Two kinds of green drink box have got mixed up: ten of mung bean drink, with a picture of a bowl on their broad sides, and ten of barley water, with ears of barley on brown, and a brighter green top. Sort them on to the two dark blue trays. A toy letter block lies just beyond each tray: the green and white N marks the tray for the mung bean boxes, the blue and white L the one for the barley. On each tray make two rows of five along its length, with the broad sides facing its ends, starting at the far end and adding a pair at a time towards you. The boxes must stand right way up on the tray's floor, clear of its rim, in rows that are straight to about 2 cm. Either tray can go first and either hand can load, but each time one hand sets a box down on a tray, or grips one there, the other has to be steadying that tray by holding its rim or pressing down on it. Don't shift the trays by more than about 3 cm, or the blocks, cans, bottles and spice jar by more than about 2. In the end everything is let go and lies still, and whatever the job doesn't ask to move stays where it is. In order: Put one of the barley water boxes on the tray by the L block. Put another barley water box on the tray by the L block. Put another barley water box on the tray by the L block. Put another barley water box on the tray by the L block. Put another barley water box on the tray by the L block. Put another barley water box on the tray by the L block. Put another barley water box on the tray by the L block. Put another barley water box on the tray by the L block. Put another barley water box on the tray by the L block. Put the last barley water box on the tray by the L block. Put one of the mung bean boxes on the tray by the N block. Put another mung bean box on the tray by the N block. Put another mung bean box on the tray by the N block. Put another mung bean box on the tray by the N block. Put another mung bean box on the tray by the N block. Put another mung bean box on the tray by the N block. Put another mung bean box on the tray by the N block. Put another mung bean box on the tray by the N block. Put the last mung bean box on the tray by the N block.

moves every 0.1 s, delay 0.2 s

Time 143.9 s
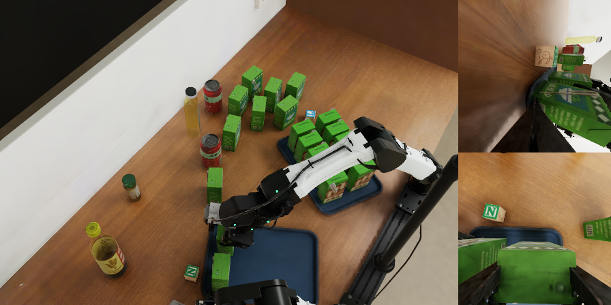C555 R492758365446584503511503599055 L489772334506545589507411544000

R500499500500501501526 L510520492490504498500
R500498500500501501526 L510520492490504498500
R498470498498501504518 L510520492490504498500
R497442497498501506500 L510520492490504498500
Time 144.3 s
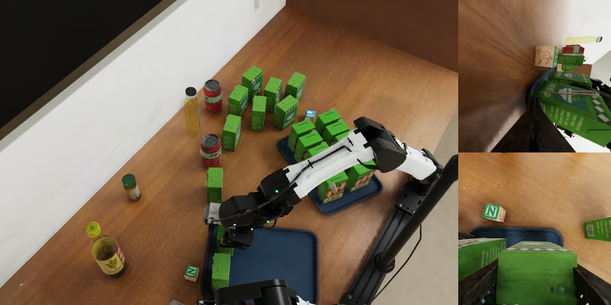C555 R492759365446584502510504599079 L489772334506545589507411544000

R498426497498501507500 L510520492490504498500
R498418498497501509500 L510520492490504498500
R502421505497501508500 L510520492490504498500
R503421509496500507500 L510520492490504498500
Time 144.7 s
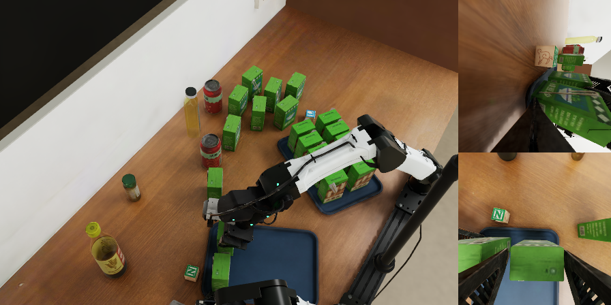C555 R492749365448585503510503599079 L489772334506545589507411544000

R499424526496499508500 L510520492490504498500
R494428543497498509500 L510519492490504498500
R489451560499497505509 L510519492490504498500
R486470565501496502509 L510519492490504498500
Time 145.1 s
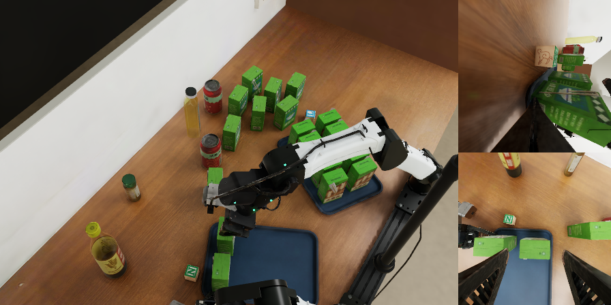C555 R491734369447585500509506599079 L489772334506545589507411544000

R486484562501494502509 L510519492490504498500
R485498556501493502500 L510519492490504498500
R490520546502493499500 L510519492490504498500
R494533539502494498500 L510519492490504498500
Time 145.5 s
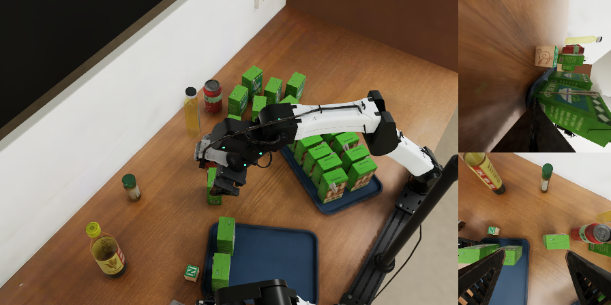C555 R485727393444583500510506599091 L489772334506545589507411544000

R501544521502495495500 L510519492490504498500
R507547507501495493500 L510518492490504498500
R507530500501496495500 L510518492490504498500
R507518498500498496500 L510518492490504498500
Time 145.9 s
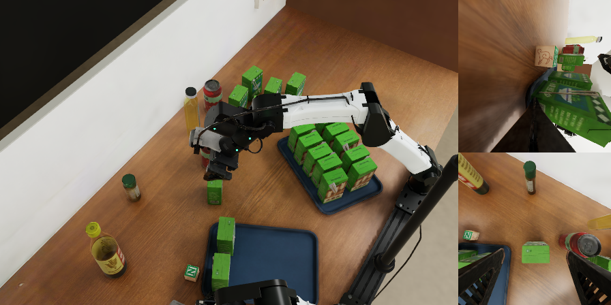C555 R482737405444583500507505600091 L489772334506545589507411544000

R506509498 L510518492490504498500
R505507498 L510518492490504498500
R506507498 L510518492490504498500
R506507498 L510518492490504498500
